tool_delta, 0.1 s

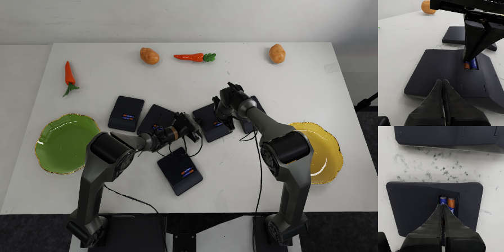R 130 820 391, -4 100 9, 43 10 -90, 0. L 45 830 391, 75 37 55, 59 -1 -81, 0. Camera 857, 0 91 41, 100 0 0

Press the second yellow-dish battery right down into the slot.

R500502510498500501500 L488500500501494499500
